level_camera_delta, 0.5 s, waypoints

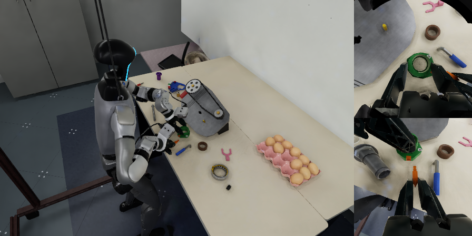R -19 836 745, 58 60 55, 70 -2 -71, 9. L 29 818 818, 61 77 -18, -30 1 -96, 47. Camera 863, 0 67 74, 100 0 0

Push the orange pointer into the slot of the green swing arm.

R494501502501500503491 L504526486499501498457
